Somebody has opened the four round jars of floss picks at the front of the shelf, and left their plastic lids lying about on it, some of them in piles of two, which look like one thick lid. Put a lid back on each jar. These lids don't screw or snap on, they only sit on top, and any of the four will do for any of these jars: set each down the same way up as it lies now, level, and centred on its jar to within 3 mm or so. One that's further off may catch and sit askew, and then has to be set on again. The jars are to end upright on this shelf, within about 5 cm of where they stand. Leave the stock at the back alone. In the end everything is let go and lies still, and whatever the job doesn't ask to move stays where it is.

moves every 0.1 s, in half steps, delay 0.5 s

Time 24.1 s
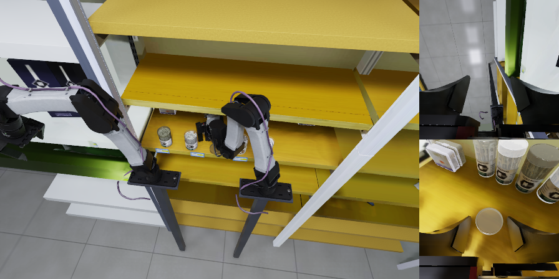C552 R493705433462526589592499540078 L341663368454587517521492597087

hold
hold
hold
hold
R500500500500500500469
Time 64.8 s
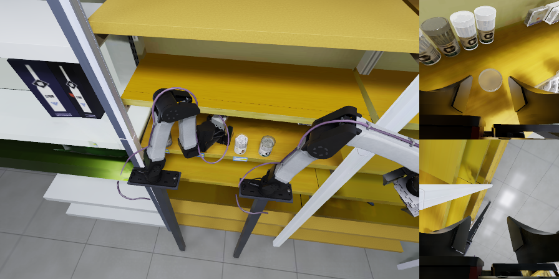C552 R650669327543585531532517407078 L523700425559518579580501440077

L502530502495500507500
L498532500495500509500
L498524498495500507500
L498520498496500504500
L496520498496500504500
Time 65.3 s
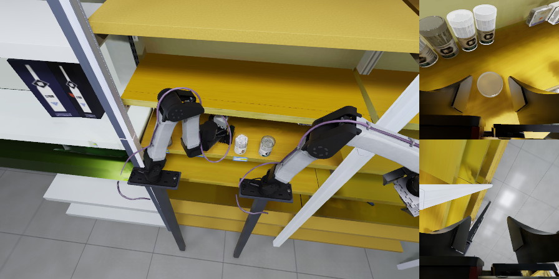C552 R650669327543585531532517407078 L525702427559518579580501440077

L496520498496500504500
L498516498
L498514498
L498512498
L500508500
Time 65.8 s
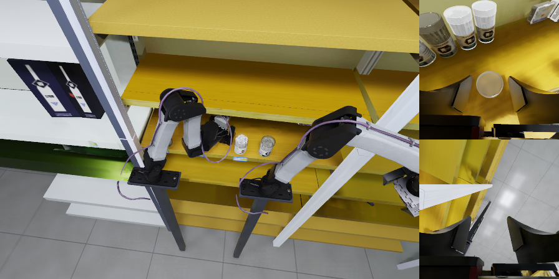C552 R650669327543585531532517407078 L525704427559519579580501440077

hold
hold
hold
hold
L500500500498500500469
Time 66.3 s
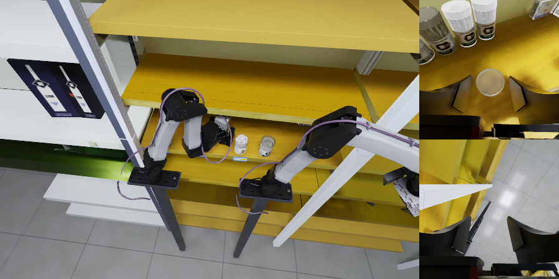C552 R650669327543585531532517407078 L524706427558521578580502440077

L500500500498500500469
L500500500498500502482
L498500498498500502489
L498500498500500502489
L498500498500500502489
L498486498502500498490
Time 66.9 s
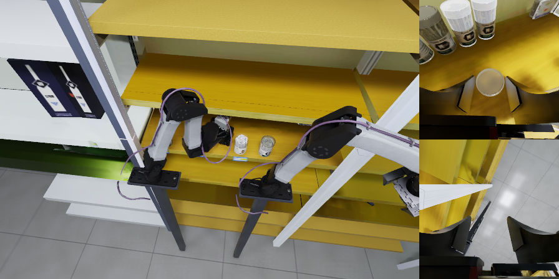C552 R650669327543585531532517407078 L524706427558521578580502440062

L498474498504500496490
L484460484505496493490
L468450469507490491490
L456458451507480493490
L453466441506472495490
L449472439505468493490
L438474447505464493490
L434474451505466493490
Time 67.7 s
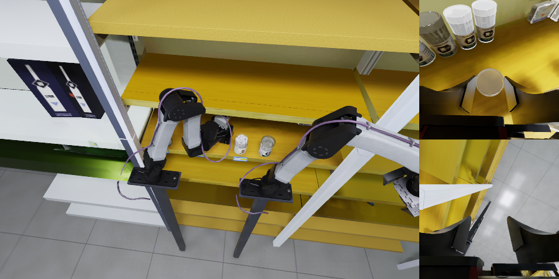C552 R650669327543585531532517407078 L524703427559519579580500440058

L438472453505468493490
L449466453503472494490
L454466453504474496490
L463470456502476500490
L471474459502478504490
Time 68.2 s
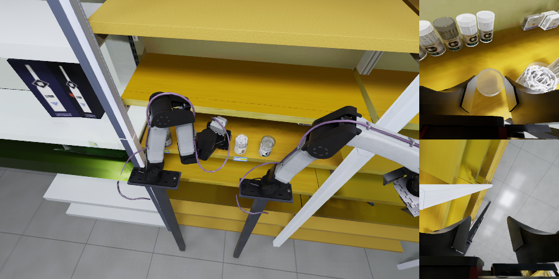C552 R650669327543585531532517407078 L520695414553513584585498447058

L486476463503478506490
L498470466503480506490
L508474467503482508490
L511476469503484508490
L523484471503484510490
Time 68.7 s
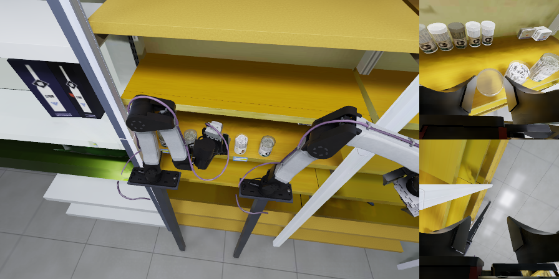C552 R650669327543585531532517407078 L517686402547508588588492454058

L529490475501486512490
L517500486504486514490
L511518491502488518490
L509528495502488522490
L517524494500490518490
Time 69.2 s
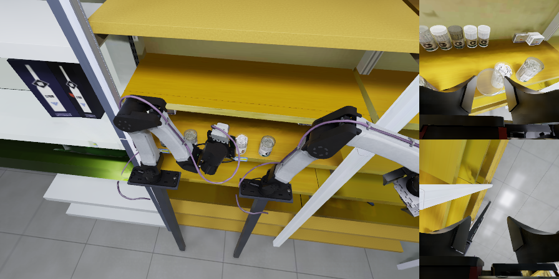C552 R650669327543585531532517407078 L523679394542508590590489459058

L510520497502490516490
L500522504502490518490
L497522510502490518490
L497520512500490518490
L498518514500490516490
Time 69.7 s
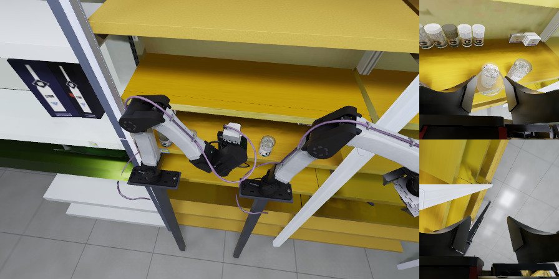C552 R650669327543585531532517407078 L532677391538511592592488463058

L498520516498490516490
L498522514498492518490
L495522513500494516490
L491518507502496516490
L489516505504496514490
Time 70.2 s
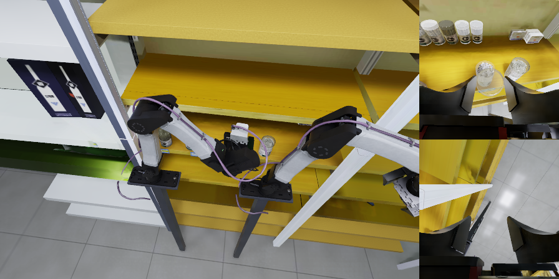C552 R650669327543585531532517407078 L536678391535516592594490466058

L488512503505496511490
L490510503505496511490
L491510505507498511490
L492506505507498509490
L492502505507498505490
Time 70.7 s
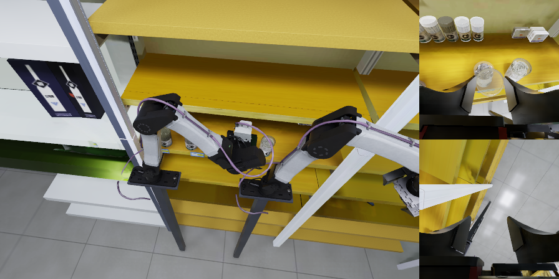C552 R650669327543585531532517407078 L538679392532520593595491470058

L491500505505498506490
L490500503505498506490
L492500503504498504490
L494500503
L496502500
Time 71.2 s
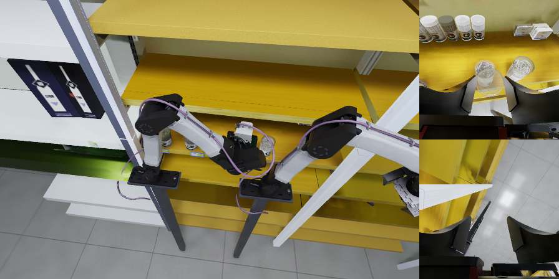C552 R650669327543585531532517407078 L537681392531521593595494470058

hold
L498504500
hold
hold
L498504500
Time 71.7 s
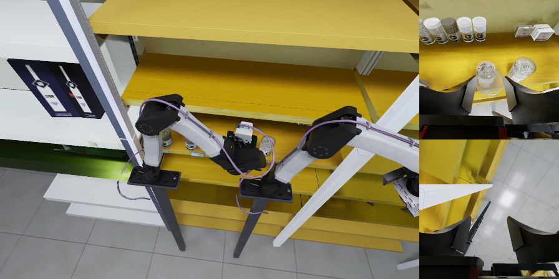C552 R650669327543585531532517407078 L537680393529519594596496471058

L498504500
hold
hold
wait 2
L502502520500494500490
L506502540500488500490
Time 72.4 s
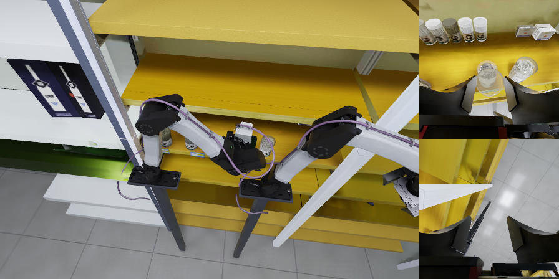C552 R650669327543585531532517407078 L536681393529519594596497471058

L506502538500488498490
L512496537499488494490
L521488530499490490490
L525484523499492490490
L523484522499492490490
L522484518499494490490
L519490512499496492490
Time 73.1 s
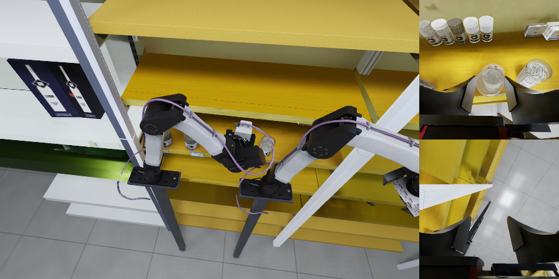C552 R650669327543585531532517407078 L534684398523520595597502476058

L517498508499496494490
L519500504500498496490
L518502502
L516506502498500498490
L516510500
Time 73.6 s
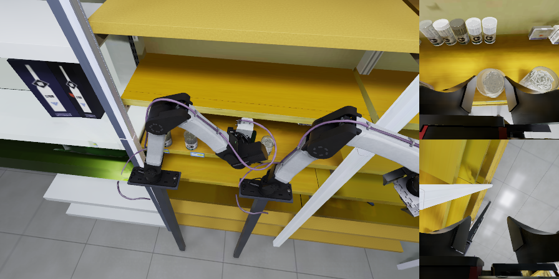C552 R650669327543585531532517407078 L535685403518520596598502481058

L516510500
L516510498494502497490
L516510498492502497490
L516510498492502497490
L516508498492502497490
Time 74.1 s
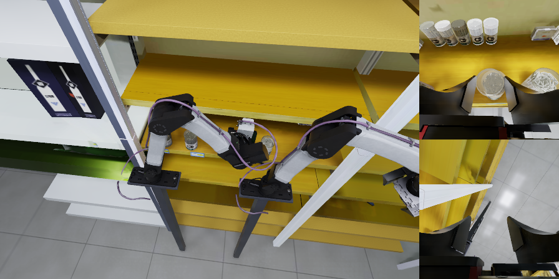C552 R650669327543585531532517407078 L535685404516518597598504483058

L514508498492502497490
L512508497494502497490
L508508497494504499490
L504508496
L504508496
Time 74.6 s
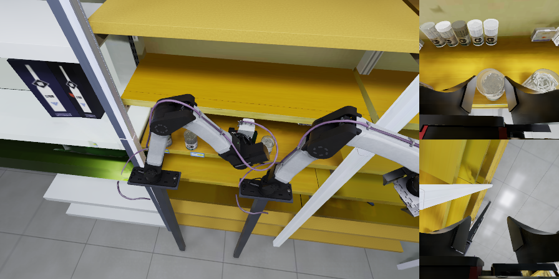C552 R650669327543585531532517407078 L535685404515517597599504484058

L502506498
L502506498
L502506498
L502506498
L500506498
L498506498
L492496503
L492496503
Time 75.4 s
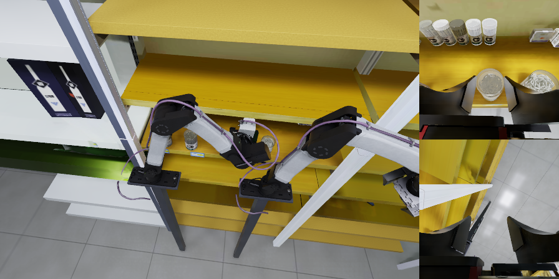C552 R650669327543585531532517407078 L537685404516518597599502484058

L492496503504496502520
L492496503504496502520
L492494503504496502515
L496492504506496497500
L498492504506496497500
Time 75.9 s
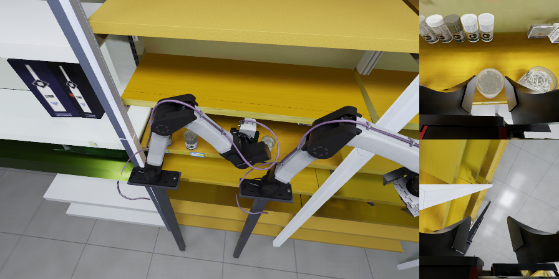C552 R650669327543585531532517407078 L538687403518521596598501481058

L498490504506496495500
L500484496506500495500
L498476486503502494500
L498468480503504490500
L498454480502506486500
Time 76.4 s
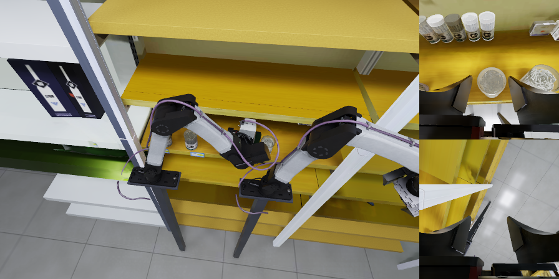C552 R650669327543585531532517407078 L537688403518522596598503481077

L498440480502506482500
L502428484502504478500
L503438470502510484500
L501454458503514492500
L499466452504516498500
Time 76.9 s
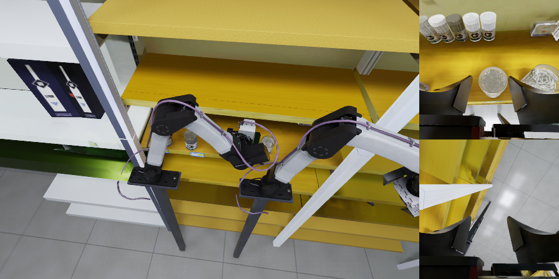C552 R650669327543585531532517407078 L536688403518521596598504481077

L500470464504512498500
L497470472504508498500
L495472476504508500500
L497472474504508500500
L495472476502508500500
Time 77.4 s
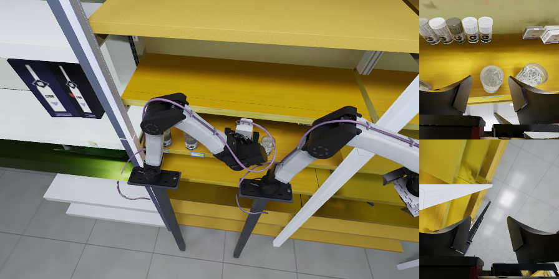C552 R650669327543585531532517407078 L536682398524520595597498476077

L495472476502508500500
L496472478502508500500
L496474478502508498500
L496476484502506498500
L497476490
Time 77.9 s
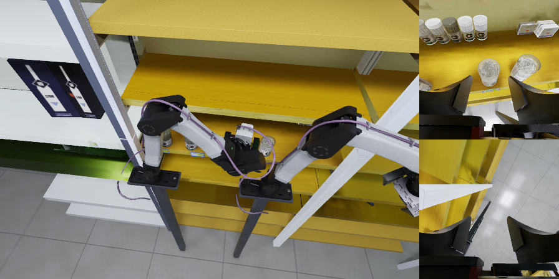C552 R650669327543585531532517407078 L536682392529520594596500470077

L499474492
L497474494
L497472494
L499472494
L499476494
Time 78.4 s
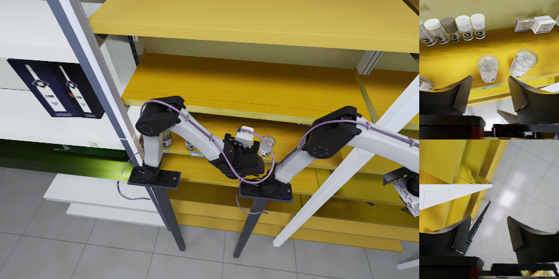C552 R650669327543585531532517407078 L536682390532520593594502467077

L500486496
L500496498
hold
hold
hold
hold
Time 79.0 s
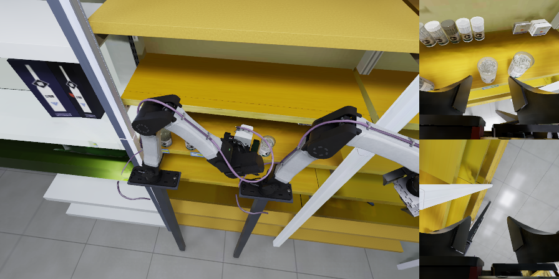C552 R650669327543585531532517407078 L536679389533519592594500466077

hold
hold
hold
hold
hold
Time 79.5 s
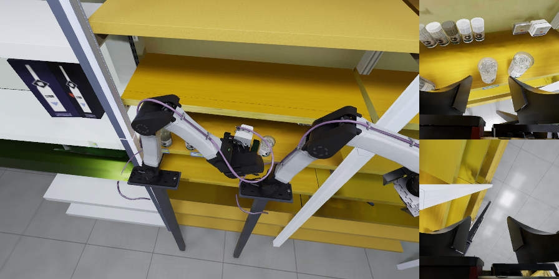C552 R650669327543585531532517407078 L535679389533519592594501466077

hold
hold
hold
hold
hold
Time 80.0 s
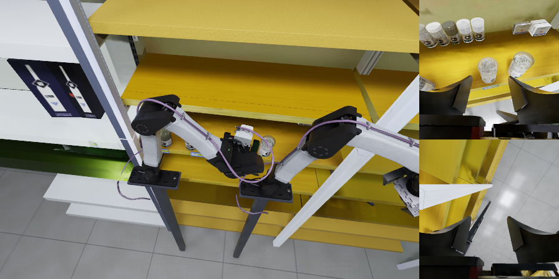C552 R650669327543585531532517407078 L535679389533519592594501466077

done
